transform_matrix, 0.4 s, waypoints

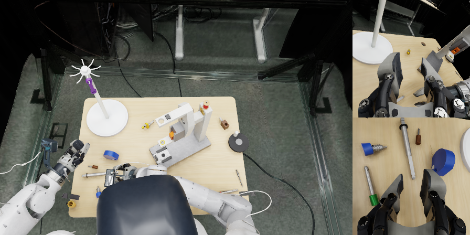R 329 185 81, 26 75 -61, 95 -10 28, 29. L 397 283 259, 85 -50 -14, -38 -78 50, 32. Camera 17 -44 1255, 44 -3 -90, -1 -100 2
right matrix: -0.150 0.954 0.261 0.329 0.658 -0.101 0.746 0.185 0.738 0.284 -0.613 0.081; gripper: 0.029
left matrix: 0.361 -0.377 0.853 0.397 0.378 -0.777 -0.504 0.283 0.853 0.504 -0.138 0.259; gripper: 0.032

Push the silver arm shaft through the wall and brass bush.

right matrix: -0.223 0.960 0.169 0.336 0.807 0.084 0.585 0.235 0.548 0.267 -0.793 0.064
left matrix: 0.099 -0.461 0.882 0.354 0.043 -0.884 -0.466 0.330 0.994 0.084 -0.068 0.275
